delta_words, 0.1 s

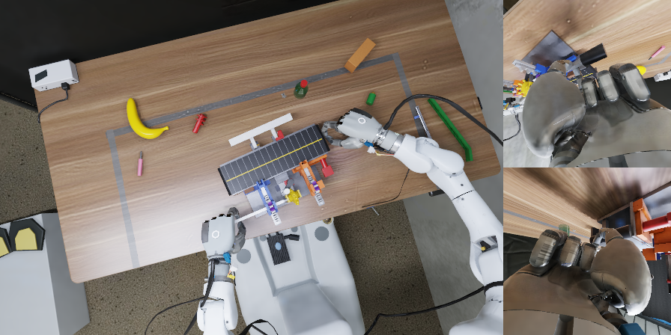R 235 1056 214, -50 87 -2, 46 25 -85, 0, tips -53 -160 223, -53 -164 222, -28 -145 132, -7 -147 129, 13 -153 122. L -30 1006 -46, 18 97 14, -49 -4 87, 4, tips -60 160 213, -63 176 216, -33 152 123, -12 154 120, 8 159 113. Camera 1133, 0 99 11, 100 0 0

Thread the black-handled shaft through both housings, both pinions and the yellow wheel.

R left 1 up 1 near 1 tipaway 0i500500500 L right 10 up 2 away 4 tipright 1 close 4t500499500i500500500m500500500
